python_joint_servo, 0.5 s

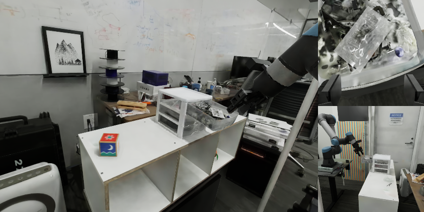R joints -200 -99 141 -166 -83 -3, 469 0 482, 55 -8 -83, -24 -97 -7, 59. Camera 250 544 654, 72 -60 -34, -61 -78 8
arm.servo_j([-3.495, -1.726, 2.469, -2.889, -1.455, -0.052])
arm.gripper.move(0.059)

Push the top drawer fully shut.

arm.servo_j([-3.567, -1.714, 2.599, -3.128, -1.343, -0.217])
arm.gripper.move(0.067)
